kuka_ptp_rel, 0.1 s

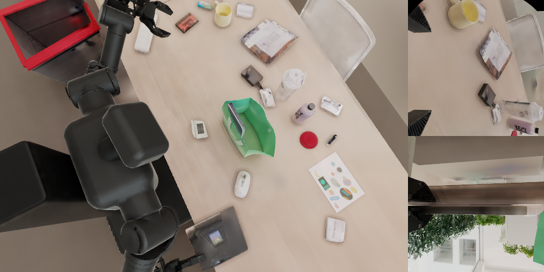R joints 49 -37 25 -67 39 4 -87, 56 -430 6, 99 -11 0, 0 0 100, 10. L joints 1 28 51 -102 -17 31 -93, 381 549 218, 72 -39 -58, -50 -87 -3, 108. Camera 160 -222 1215, 11 23 -97, 90 -44 0

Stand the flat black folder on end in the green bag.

R: PTP_REL {A1 2.41, A2 -1.15, A3 -0.88, A4 -3.51, A5 -0.46, A6 1.29, A7 0.42}
R: GRIP(0.0)
